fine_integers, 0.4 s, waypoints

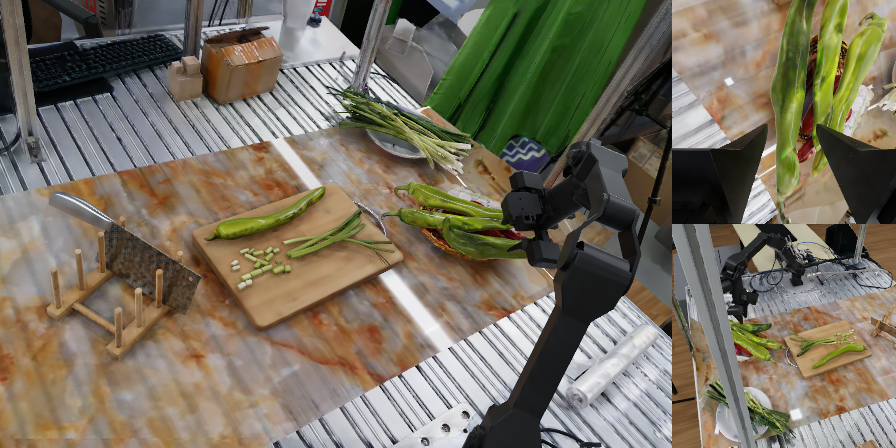R 304 -366 107, 31 1 -95, 86 -44 27, 56. Camera -28 479 804, 48 -53 -69, -55 -80 23
30424,-36626,10693,25031,15734,4096,5553

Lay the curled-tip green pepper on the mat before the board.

31579,-36490,6256,25040,15896,4025,5568
